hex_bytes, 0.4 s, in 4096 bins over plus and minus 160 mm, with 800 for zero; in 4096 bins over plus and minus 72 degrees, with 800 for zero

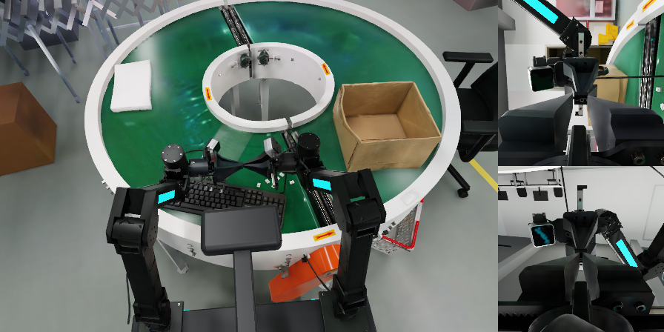R -26 740 514, -100 0 -7, 7 0 -100, 4. L -52 739 511, 100 0 6, 0 100 -1, 15. Camera 961, -2 82 57, 100 3 0

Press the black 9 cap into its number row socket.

800800800800800800C6F800800800800800800ED1
